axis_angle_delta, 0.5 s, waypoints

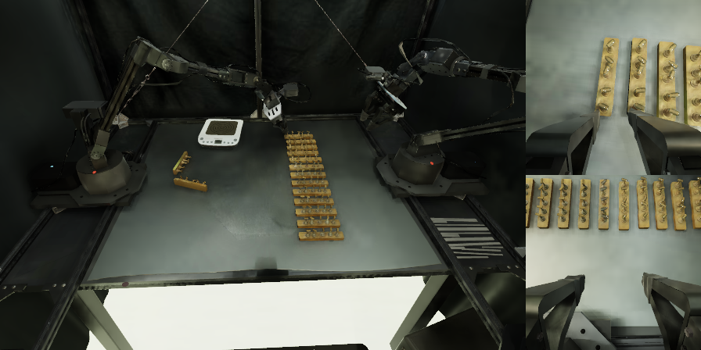R 95 -322 161, 1 57 -82, 100 -1 1, 54. L 265 -90 49, 6 -55 -83, -100 -10 0, 27. Camera -696 24 588, 79 -3 -62, -4 -100 -1

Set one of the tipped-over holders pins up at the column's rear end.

right position: 0.0 0.0 0.0; rotation: 0.82 -0.10 0.57 0.1
left position: -8.6 17.5 1.1; rotation: -0.08 -0.06 0.99 35.6; gripper: 5.3
